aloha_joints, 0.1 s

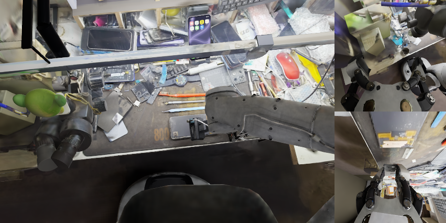R joints 51 -68 -51 -115 10 -21 68, 340 -208 49, 3 -32 -95, 100 6 1, 30. L joints -17 51 -16 -125 -24 -33 -63, 250 459 270, 75 -28 -60, -35 -94 0, 120. Camera 203 9 836, 23 -1 -97, -4 -100 0
[-0.291, 0.891, -0.287, -2.187, -0.415, -0.569, -1.092, 1.00, 0.898, -1.183, -0.891, -2.011, 0.183, -0.374, 1.188, 0.25]

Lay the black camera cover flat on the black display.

[-0.291, 0.891, -0.287, -2.187, -0.415, -0.569, -1.092, 1.00, 0.882, -1.290, -0.860, -1.957, 0.258, -0.349, 1.177, 0.13]
